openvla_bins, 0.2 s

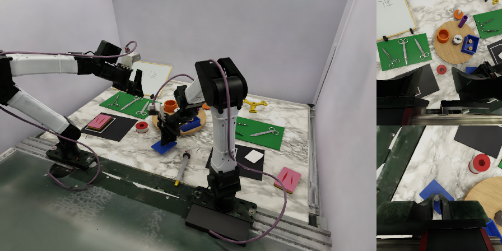R -104 61 968, -76 54 36, -6 -61 79, 16. L -227 -147 1016, 54 12 84, 77 35 -54, 87. Camera 673, 0 -80 -59

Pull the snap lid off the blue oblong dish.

128 131 129 126 129 127 0 128 128 128 128 128 128 255
